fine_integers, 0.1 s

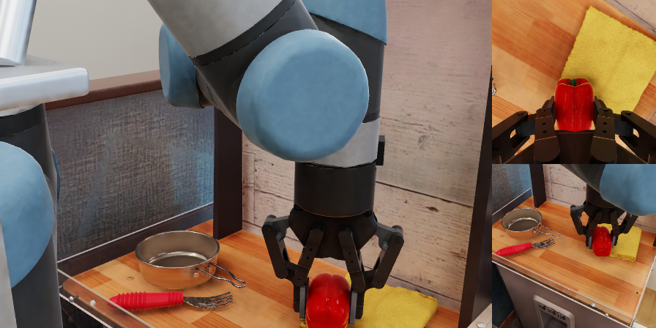R 332 -34 34, 0 0 -100, 53 -85 0, 39. Camera -105 -339 354, 68 66 -31, 69 -72 0
33153,-3410,3447,-30177,-8702,23,3947

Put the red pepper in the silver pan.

33095,-2468,7189,-29920,-9554,19,6
